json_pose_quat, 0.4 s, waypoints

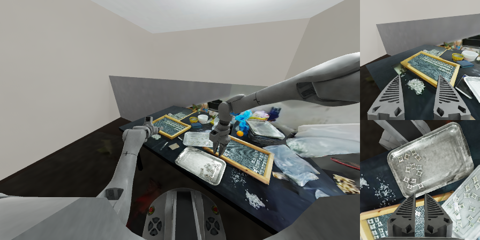R 291 -235 63, 0 0 -100, 85 53 0, 30. L 511 231 139, 90 0 -44, 0 -100 0, 119. Base. Camera -242 23 595, 89 0 -45, 0 -100 0
{"right": {"position": [0.291, -0.235, 0.063], "rotation": [0.001, -0.483, -0.875, -0.002], "gripper": 0.030}, "left": {"position": [0.511, 0.231, 0.139], "rotation": [0.001, 0.848, 0.000, 0.530], "gripper": 0.119}, "base": [0.000, 0.000, 0.000]}

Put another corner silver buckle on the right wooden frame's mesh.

{"right": {"position": [0.281, -0.215, 0.042], "rotation": [-0.001, -0.382, -0.924, -0.003], "gripper": 0.029}}
